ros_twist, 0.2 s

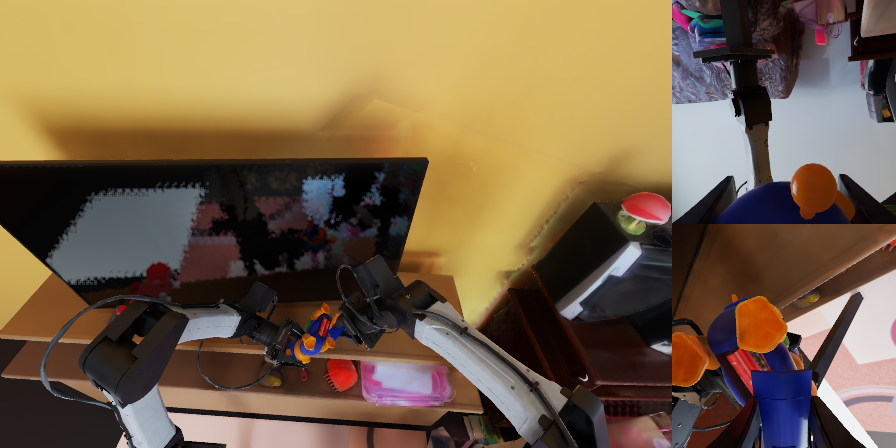R 243 -41 196, 12 54 -83, -58 -64 -51, 25. L 215 38 101, -31 -92 -22, 94 -34 9, 51. Camera -57 -34 836, 70 3 -71, 6 -100 2

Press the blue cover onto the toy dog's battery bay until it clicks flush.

right_twist: {linear: {x: 0.009, y: 0.019, z: -0.020}, angular: {x: 0.01, y: -0.01, z: 0.00}}
right_gripper: {position: 0.021}
left_twist: {linear: {x: 0.000, y: 0.000, z: 0.000}, angular: {x: 0.00, y: 0.00, z: 0.00}}
left_gripper: {position: 0.014}
